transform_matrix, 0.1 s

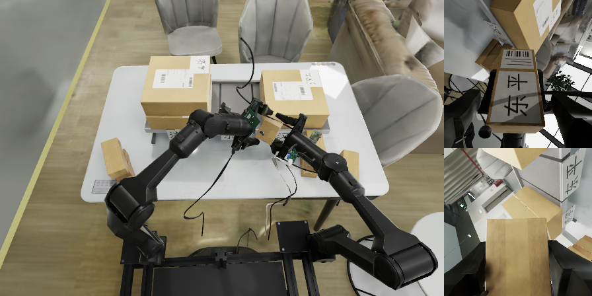R 312 -123 304, 79 56 -24, -50 38 -78, 60. L 284 -73 345, 33 -75 -58, 49 -38 78, 83. Camera -136 49 954, 50 0 -87, -1 -100 -1
right matrix: 0.346 -0.503 0.792 0.312 -0.737 0.377 0.561 -0.123 -0.581 -0.777 -0.240 0.304; gripper: 0.060
left matrix: 0.806 0.494 0.326 0.284 0.538 -0.384 -0.750 -0.073 -0.245 0.780 -0.576 0.345; gripper: 0.083

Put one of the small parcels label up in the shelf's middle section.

right matrix: 0.345 -0.503 0.792 0.312 -0.737 0.377 0.561 -0.123 -0.581 -0.777 -0.241 0.304; gripper: 0.049
left matrix: 0.812 0.494 0.311 0.282 0.523 -0.380 -0.763 -0.085 -0.259 0.782 -0.567 0.344
